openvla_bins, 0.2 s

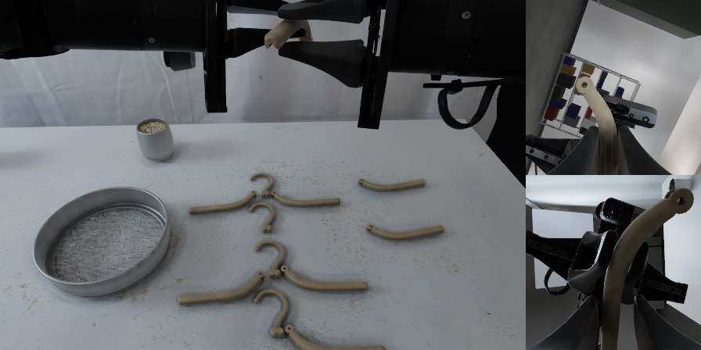R 28 -123 303, -95 -13 27, 7 78 63, 27. L 24 -144 336, 97 -5 22, 2 -95 -32, 12. Camera 485, -1 -77 -64

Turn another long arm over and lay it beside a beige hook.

129 128 128 127 127 129 77 127 128 128 128 128 128 0
